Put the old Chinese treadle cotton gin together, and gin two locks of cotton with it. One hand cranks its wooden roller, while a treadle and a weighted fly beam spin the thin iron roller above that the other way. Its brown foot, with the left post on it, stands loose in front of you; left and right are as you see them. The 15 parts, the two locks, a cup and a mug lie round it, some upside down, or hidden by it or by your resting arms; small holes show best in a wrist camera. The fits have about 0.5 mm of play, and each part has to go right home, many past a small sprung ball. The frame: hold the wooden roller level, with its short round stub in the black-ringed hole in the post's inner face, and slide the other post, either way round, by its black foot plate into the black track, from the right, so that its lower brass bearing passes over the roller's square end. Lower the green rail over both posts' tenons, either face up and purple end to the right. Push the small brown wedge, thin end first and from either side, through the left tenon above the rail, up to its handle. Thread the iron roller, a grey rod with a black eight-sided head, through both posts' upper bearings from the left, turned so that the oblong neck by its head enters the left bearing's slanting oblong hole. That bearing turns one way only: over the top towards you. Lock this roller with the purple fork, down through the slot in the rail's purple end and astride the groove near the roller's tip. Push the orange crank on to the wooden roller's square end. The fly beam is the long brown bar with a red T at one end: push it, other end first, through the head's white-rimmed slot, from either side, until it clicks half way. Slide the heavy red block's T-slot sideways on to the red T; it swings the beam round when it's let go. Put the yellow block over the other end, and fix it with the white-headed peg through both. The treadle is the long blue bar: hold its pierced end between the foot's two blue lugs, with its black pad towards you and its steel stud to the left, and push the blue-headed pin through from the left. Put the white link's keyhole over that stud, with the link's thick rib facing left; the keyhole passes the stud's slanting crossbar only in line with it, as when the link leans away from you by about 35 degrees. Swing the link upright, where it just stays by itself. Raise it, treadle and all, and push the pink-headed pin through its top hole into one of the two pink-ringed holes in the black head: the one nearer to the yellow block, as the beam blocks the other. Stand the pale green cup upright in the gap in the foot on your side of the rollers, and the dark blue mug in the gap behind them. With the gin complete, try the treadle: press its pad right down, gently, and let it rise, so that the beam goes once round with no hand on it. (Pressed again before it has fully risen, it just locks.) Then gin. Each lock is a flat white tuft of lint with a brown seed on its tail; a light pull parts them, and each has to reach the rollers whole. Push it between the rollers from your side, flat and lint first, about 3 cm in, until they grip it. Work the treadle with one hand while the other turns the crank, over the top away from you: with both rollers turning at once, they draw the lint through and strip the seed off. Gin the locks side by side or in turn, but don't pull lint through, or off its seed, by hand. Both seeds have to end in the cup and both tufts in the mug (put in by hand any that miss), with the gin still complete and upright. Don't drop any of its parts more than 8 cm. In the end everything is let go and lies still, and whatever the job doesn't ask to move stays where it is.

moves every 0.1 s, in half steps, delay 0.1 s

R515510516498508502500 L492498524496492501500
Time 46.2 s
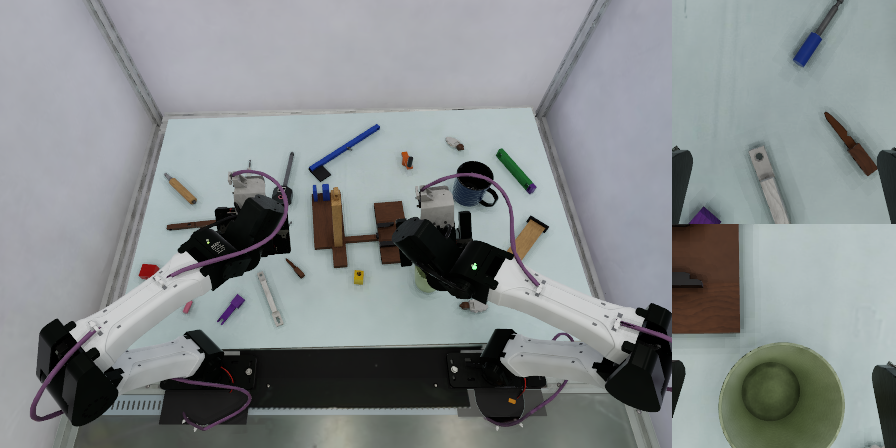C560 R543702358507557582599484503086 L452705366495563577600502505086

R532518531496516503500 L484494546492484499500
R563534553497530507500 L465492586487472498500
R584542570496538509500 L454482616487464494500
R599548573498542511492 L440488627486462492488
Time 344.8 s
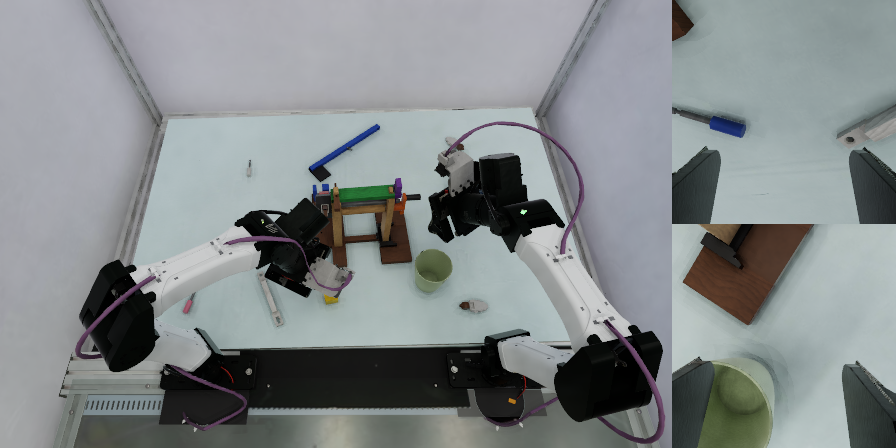C560 R550701369456571555582506557058 L474723353520597516451524416059

R583456544512548498500 L521508480504550530500
R582464546512548498500 L519508480504550532500
R574470545514544497500 L521510480506550531500
R563470543514538499500 L522510478506552531500
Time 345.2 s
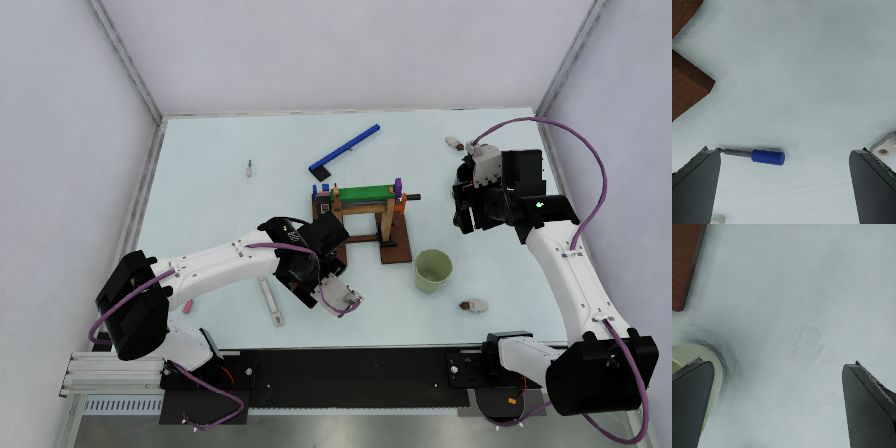C560 R567702372478577560595502532058 L482725349514598513428519434059

R544466541518528501500 L520514478506552531500
R530460539521520502500 L520514478506552531500
R511456537523512504500 L521520480506552531500
R500452535525506505500 L522524478506552531500
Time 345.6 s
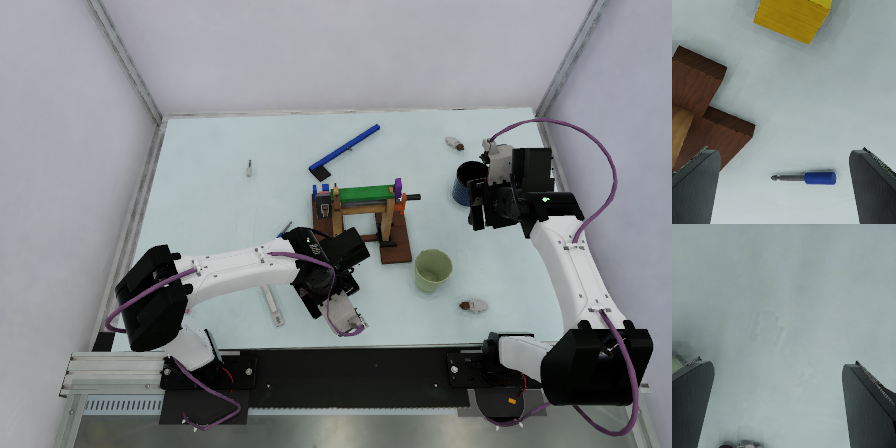C560 R574704373488579560598499520058 L489728344509599512412513455059

R492450536526502507500 L521540480506550531500
R492450534526502507500 L519552480507548529500
R490450534526502507500 L508558488506536523500
R490452534526502507500 L497560496507524517500
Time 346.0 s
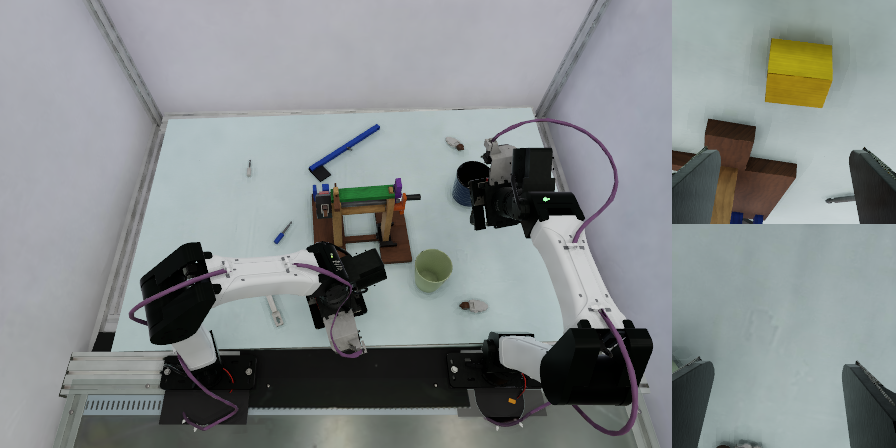C560 R574704373489579560598499519058 L494736340501599512403504477059

R492452534526500507500 L484556501505512513500
R492456532523498506500 L476554504505506513500
R495464525519498503500 L478536502504504511500
R495474517515498503500 L478522502504504511500
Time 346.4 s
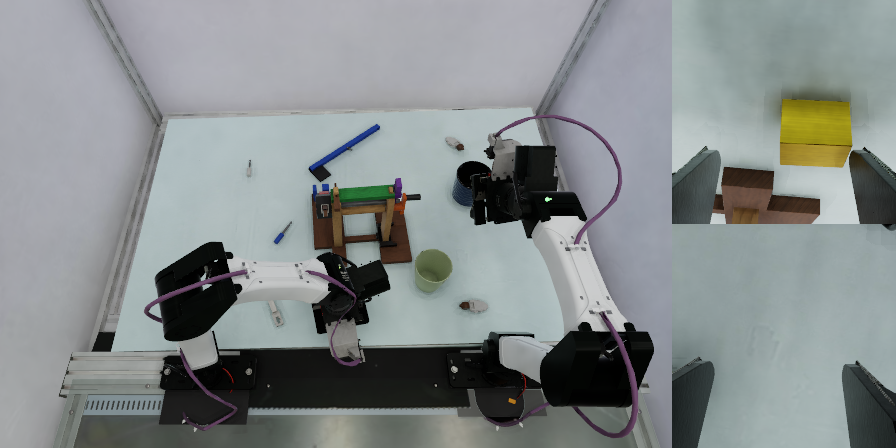C560 R574700376488574566598500518058 L495743340501599512402503481059

R496490509507498503500 L476512502504502511500
R496500503 L474508501505502513500
R498506500 L471508499503502514500
R500508498 L469510500503502514500
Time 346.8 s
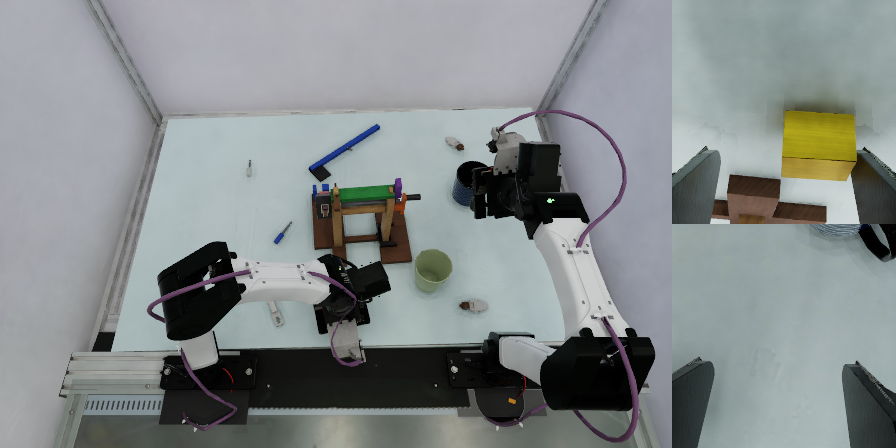C560 R573697378487571569598500519058 L496743340502599514402505481059

R502508498 L471510497501502514500
R502508498 L477508496500502512500
R502508498 L483504497499502508500
R500508498 L489500498
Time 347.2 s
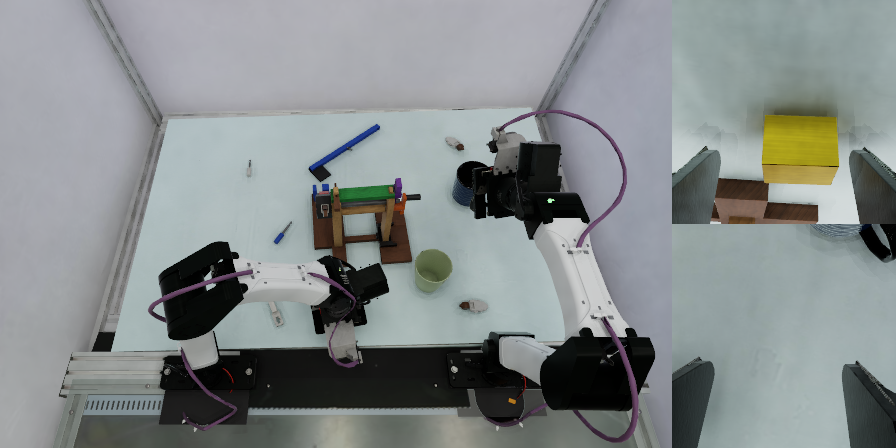C560 R573697378487571569598500519058 L493744341498599515402501482059

R500508498 L493500497
R500508498 L496498499
R500506498
R499504496
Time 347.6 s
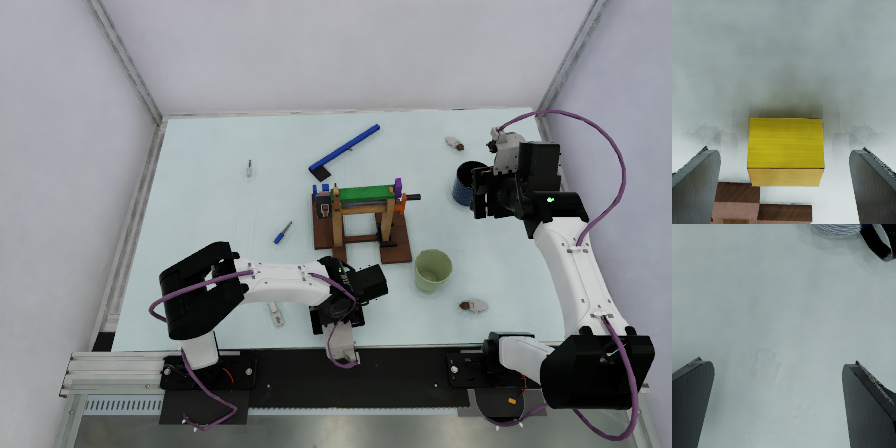C560 R573698378487571569598500519058 L492745340496599514401499483059

R501502496
R501502496
R499502496 L503502495
L505508493502502498500
L504508491
L505506495502502498460
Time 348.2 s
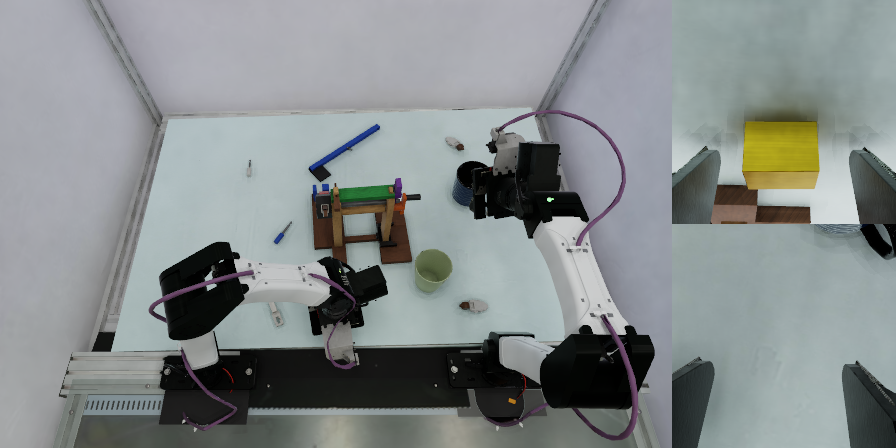C560 R573698378487572569598501519058 L492745340495599514401498484059

L510500500501500496460
L511498504501498494460
L511500504501498494471
L511498504501498494471
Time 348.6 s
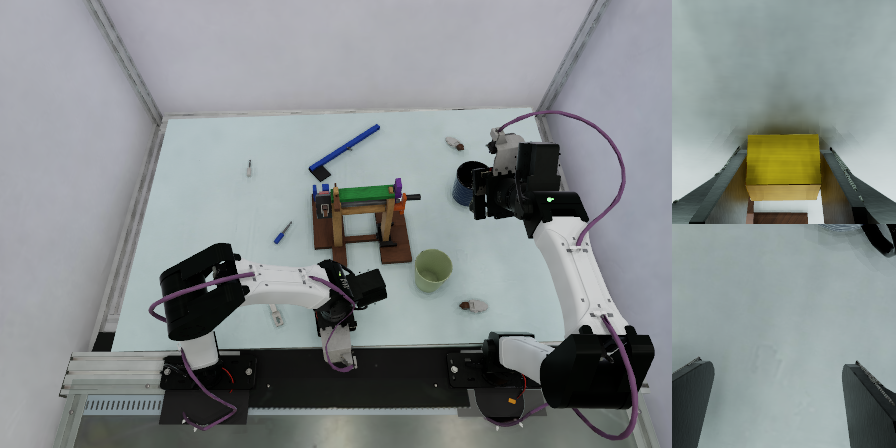C560 R573698378487572568598501519058 L491746339495599514401497484030

L511500502501498496471
L509500502
L506500501
L504500501
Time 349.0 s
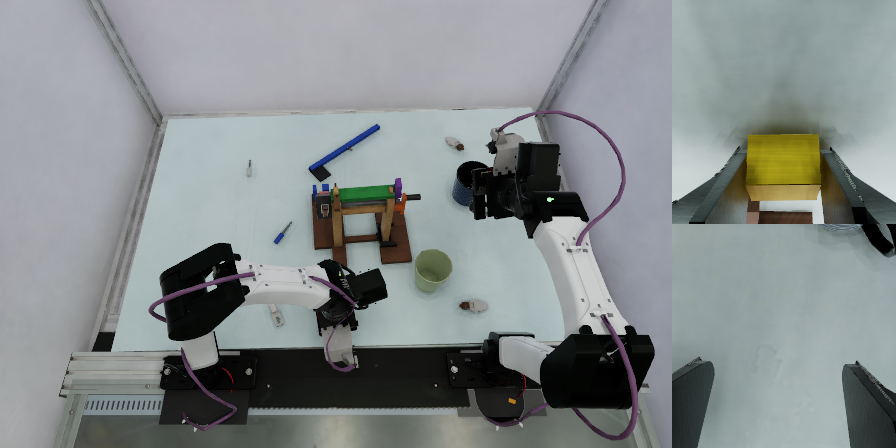C560 R573698378487572568598501519058 L492746339496599514401499484030

hold
hold
hold
R480488500503494504500 L502474502
R460476501506488509500 L502448502
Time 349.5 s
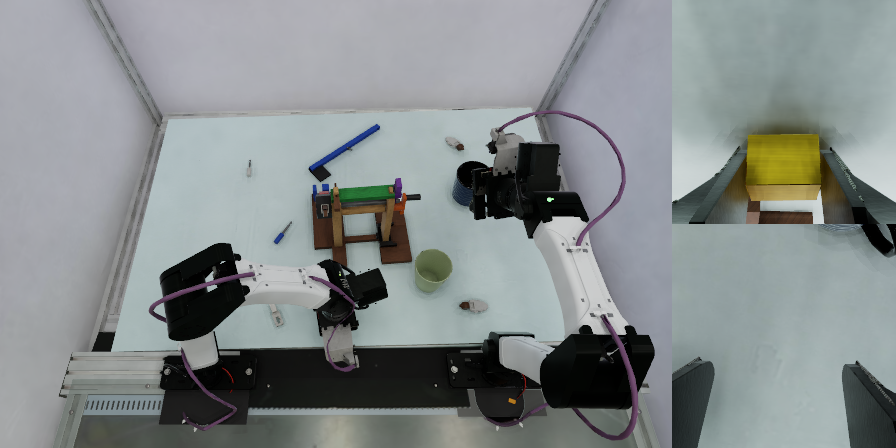C560 R573698378487572568598501519058 L492746339497599514401499484030

R429456499508478519500 L503412506498494490490
R402434500511468528500 L499384508495486483490
R384418497512462534500 L496382509491478471490
R375418495511460539500 L492394510488472466490
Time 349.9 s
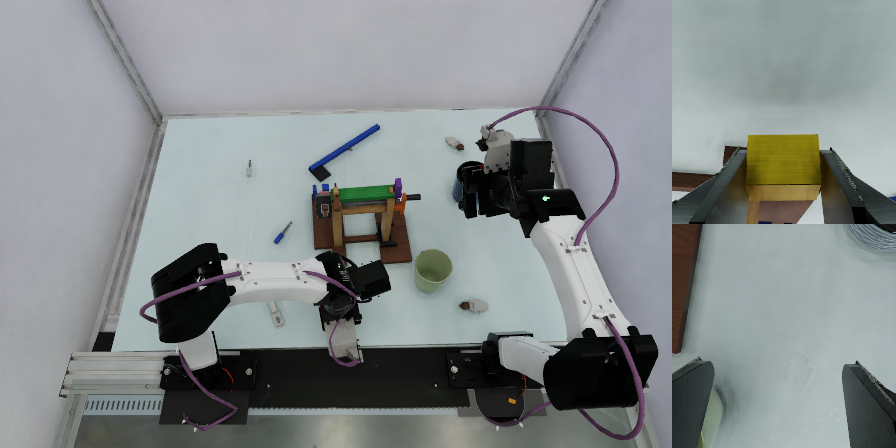C560 R562692378473568568595508530058 L495733341504599515402507480030

R372424487507458539500 L487422506483470462490
R373430483503458538500 L490440502481470463490
R374434481501456538500 L498446502480470459490
R374434481499456537500 L503446506481470455490
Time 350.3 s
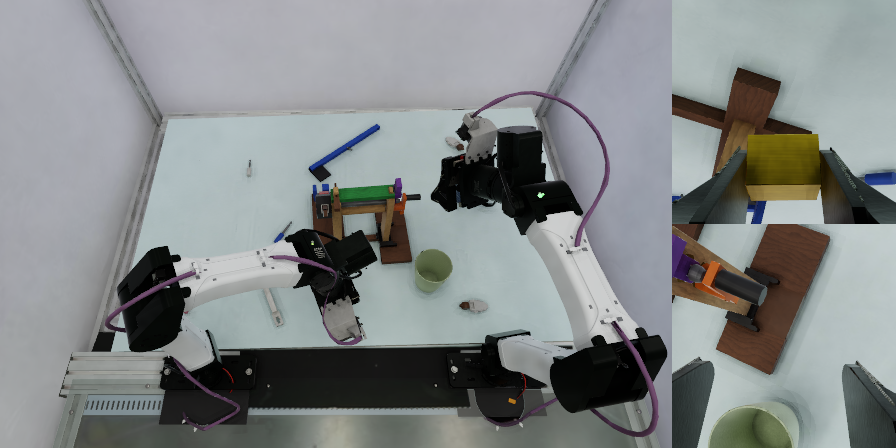C560 R544681376449559563584521549058 L494722344518598511409521464030

R376436478497454537500 L507448507481472451490
R378432478499454537500 L512446508484474448490
R379434474499452537500 L516448507484476446490
R381434471499452537500 L518448509486476446490
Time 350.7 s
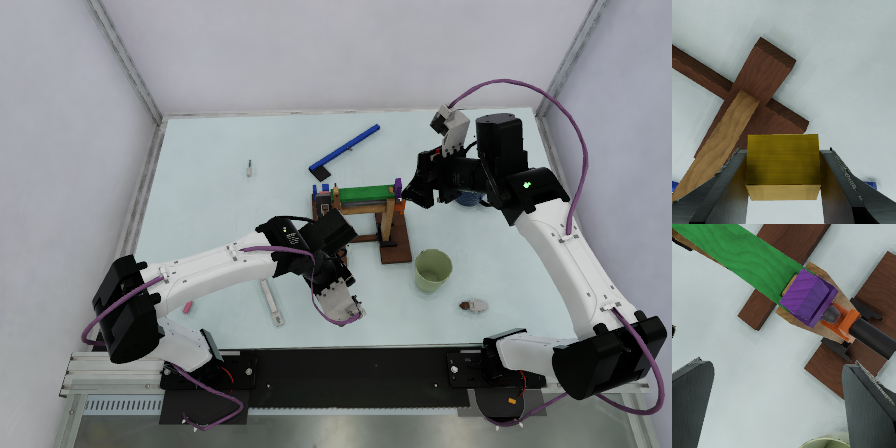C560 R527674372429551548568534565058 L493715347537593509422536449030

R387438470500454535500 L520444510485478444490
R393440473500456533500 L521440514487480441490
R414450477501464526500 L523436514489482439490
R432456484500470522500 L525430514490484437490
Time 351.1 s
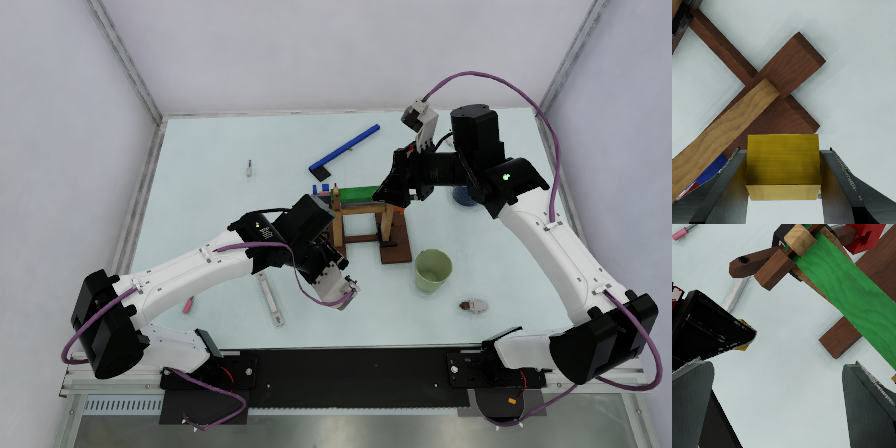C560 R512669367415542531549544575058 L494708350555583511440548437030

R458466492501480518500 L525424512492486434490
R475472497503486514500 L527420513494488434490
R484478499504492509500 L525414512496492434490
R488482500503492508500 L524410510500494433490
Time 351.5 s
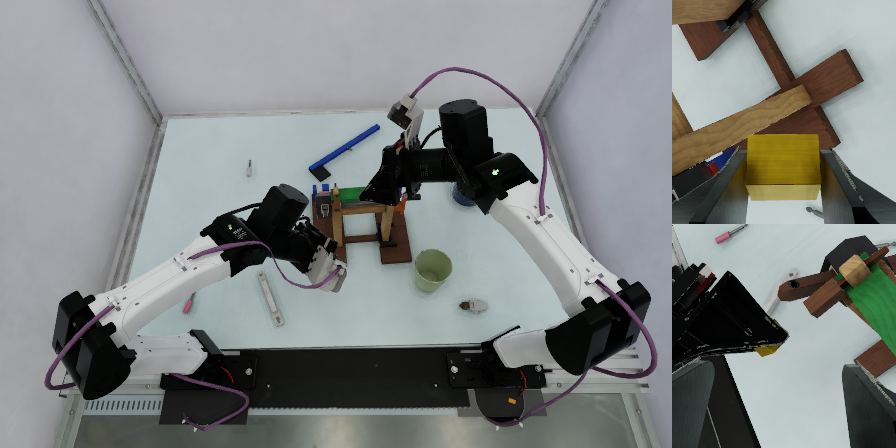C560 R508666366411538525542547578058 L494699353573567515461559429030

R488484502505494507500 L523410506502498435490
R488484502505494505500 L523410502504500436490
R491486504505496505500 L520412500505504440490
R494490503 L518416499508506444490
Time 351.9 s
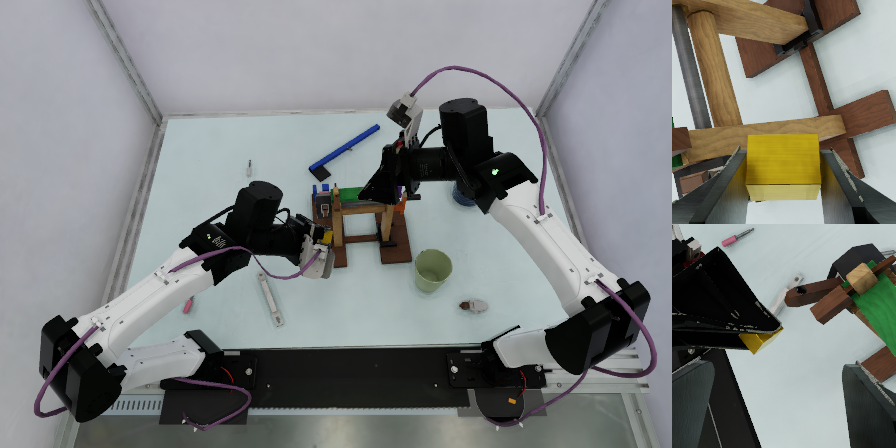C560 R507665366410536524540547579058 L495690354586547519481565427030

R496496501 L516422499509508448490
L514426499511510451490
L511438504512510455490
L508448509513510461490
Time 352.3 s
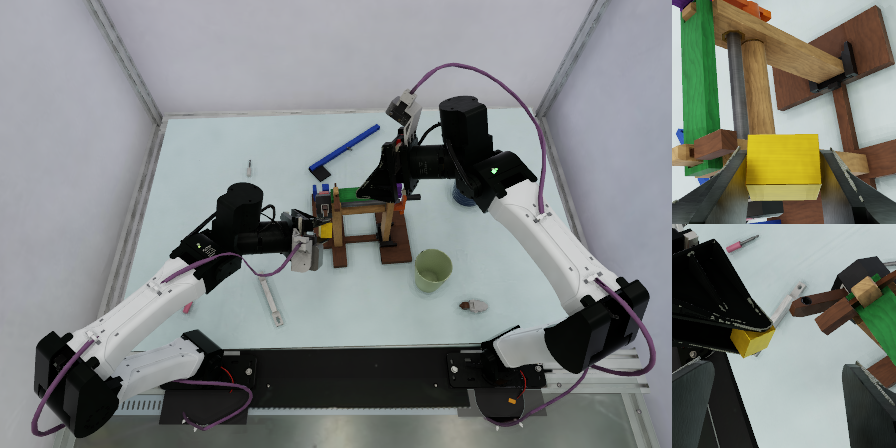C560 R507664366409534524538546580058 L495683356594529520494568427030

L506464513512510467490
L505472517513510473490
L504484522512510477490
L502496524511510484490
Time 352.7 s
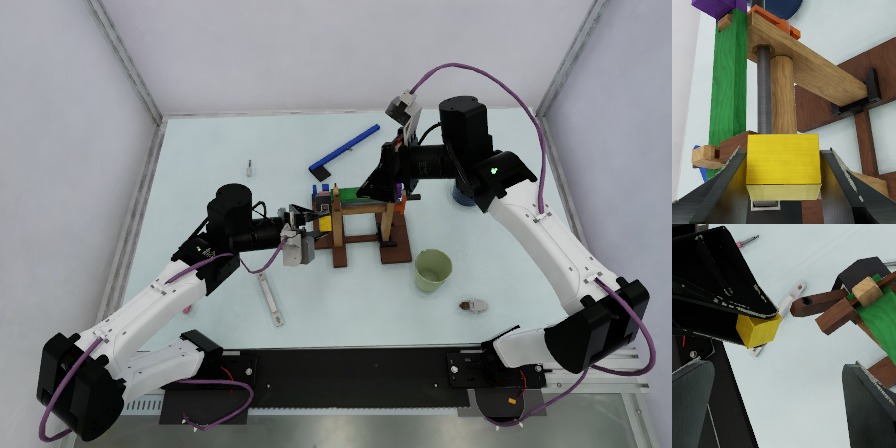C560 R506664366409534524538546580058 L495682359596519519501569428030

L503494514512508488490
L505484503512508490490
L504482497511506492490
L501484496509506492490
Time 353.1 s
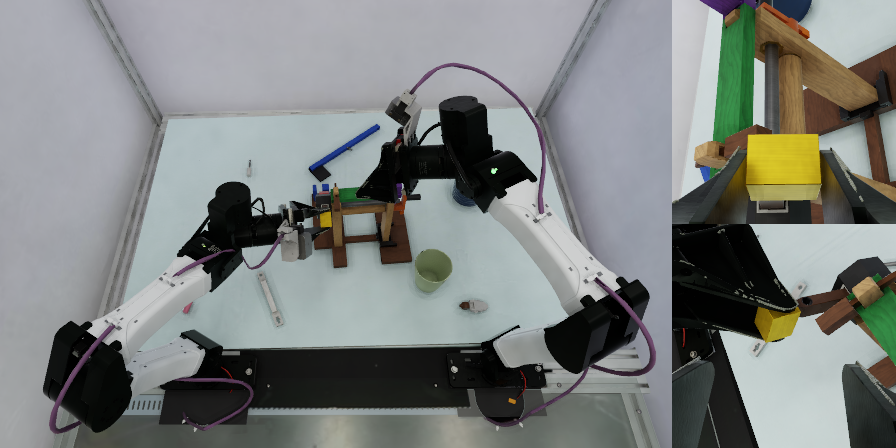C560 R506664366409534524538546580058 L495683361597516518502570428030

L501486496509506492490
L501488496507504495490
L502488498507504495490
L502488498506502497490
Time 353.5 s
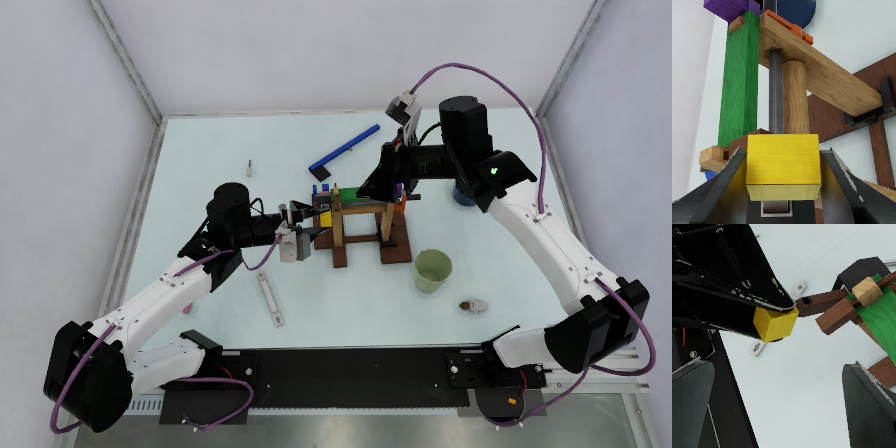C560 R506664366409535524538546580058 L495682361598514517502571430030

L500492498
hold
hold
hold
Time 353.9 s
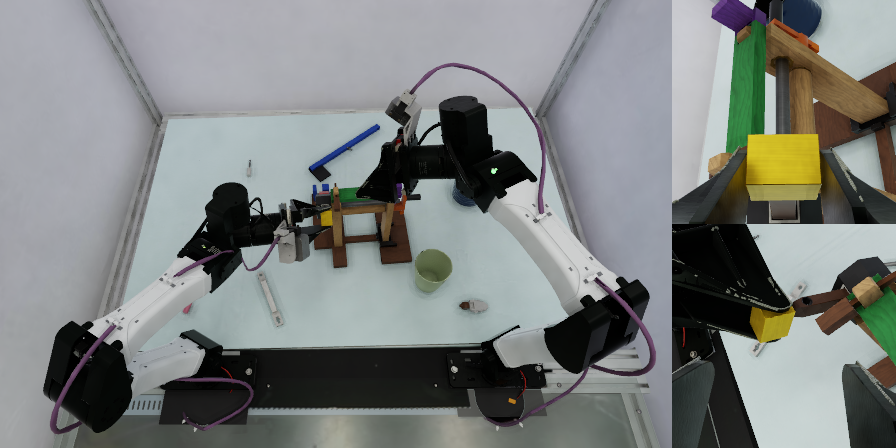C560 R506664366409534524538546580058 L496681361598512516502573431030

hold
hold
hold
hold
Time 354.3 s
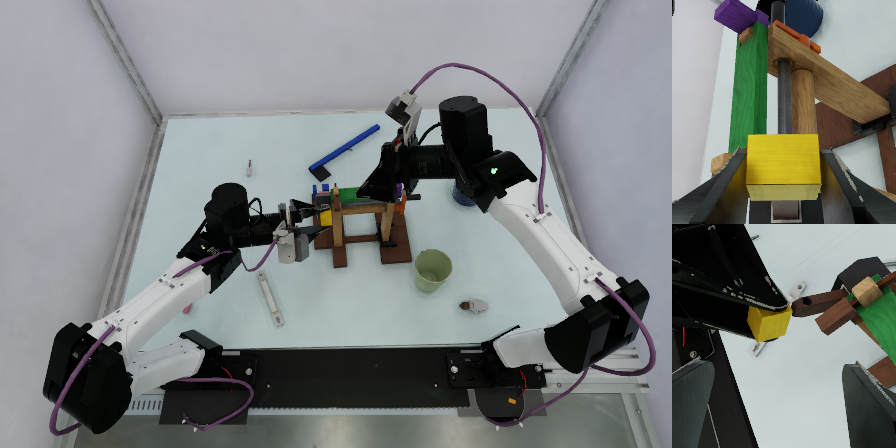C560 R506664366409535524538546580058 L495681360598512516502573432030

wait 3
L499506506496500501490
L498510511494502499490
L498512511494502499490
L501510506494504499490
L506504501
L506500499
